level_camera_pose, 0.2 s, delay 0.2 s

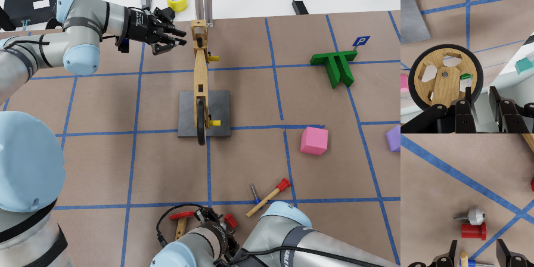R 24 736 65, 30 90 31, -59 -8 80, 47. L -88 599 575, 83 54 16, -3 -24 97, 25. Camera 801, -5 91 41, 100 6 0
R506684266530590531441492580047 L478650394583554516497476597025

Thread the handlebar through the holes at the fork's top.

R508690268530590531442492581056 L478650394583554516497476597024
